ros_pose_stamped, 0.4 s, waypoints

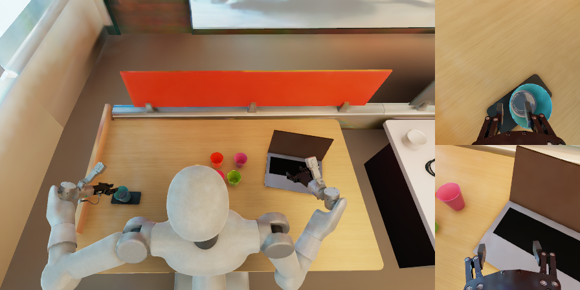R 348 -440 204, 75 30 -59, 36 -93 -1, 71. L 318 499 126, 40 -41 -82, -59 -80 12, 32. Camera -139 -29 1341, 50 -2 -87, -3 -100 0
right_pose: {position: {x: 0.3484, y: -0.4401, z: 0.2042}, orientation: {x: -0.876, y: -0.162, z: -0.445, w: 0.087}}
right_gripper: {position: 0.0706}
left_pose: {position: {x: 0.3185, y: 0.4987, z: 0.1265}, orientation: {x: 0.912, y: -0.279, z: 0.262, w: 0.147}}
left_gripper: {position: 0.0322}

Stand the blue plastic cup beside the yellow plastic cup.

left_pose: {position: {x: 0.3238, y: 0.4946, z: 0.0860}, orientation: {x: 0.912, y: -0.280, z: 0.262, w: 0.145}}
left_gripper: {position: 0.0299}
